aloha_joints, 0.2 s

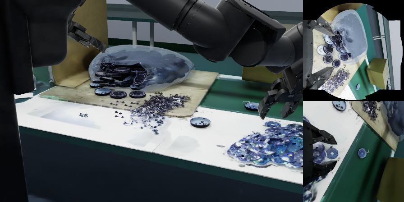R joints -39 -50 40 -62 -18 24 54, 567 -380 34, 36 43 -83, 77 -64 0, 62. L joints 22 18 17 -160 47 80 21, 366 227 184, 79 -11 -61, -15 -99 -1, 108. Camera -486 -850 485, 68 65 -35, 69 -72 0
[0.389, 0.306, 0.289, -2.796, 0.828, 1.401, 0.361, 1.00, -0.681, -0.870, 0.694, -1.089, -0.316, 0.420, 0.942, 0.58]

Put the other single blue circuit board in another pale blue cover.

[0.389, 0.306, 0.289, -2.796, 0.828, 1.401, 0.361, 1.00, -0.679, -0.840, 0.703, -1.031, -0.300, 0.379, 0.935, 0.57]
